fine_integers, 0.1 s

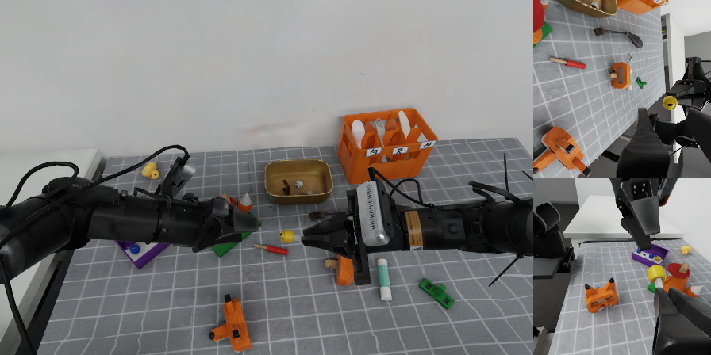R 242 -13 207, 10 94 -32, 100 -9 5, 3. L 250 91 225, 19 -81 -55, -15 -58 80, 42. Camera 11 42 616, 66 2 -75, -1 -100 -3
24213,-1300,20727,-15037,-14218,-11328,340,24960,9073,22538,21644,-497,2930,4172

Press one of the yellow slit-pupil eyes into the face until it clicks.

23688,-1890,19726,-15270,-14606,-11413,0,25188,10410,20753,23466,-1471,4042,5053
